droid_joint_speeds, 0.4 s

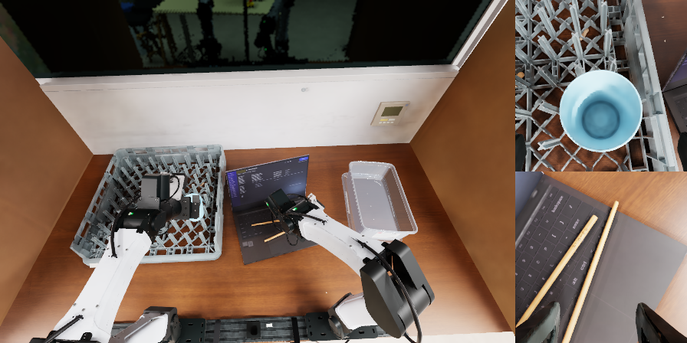R joints 32 85 55 -46 29 78, 292 -168 114, 42 -31 -85, -73 -67 -12, 48. L joints -4 67 58 -39 1 -1, 330 214 219, 65 -8 -76, -10 -99 2, 92. Camera -62 -15 852, 63 -1 -78, -4 -100 -2

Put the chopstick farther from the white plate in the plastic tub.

[-0.15, 0.72, 0.39, -0.10, -0.44, 0.40, 0.59, 0.00, -0.01, -0.01, 0.01, 0.00, 0.00, 0.00]
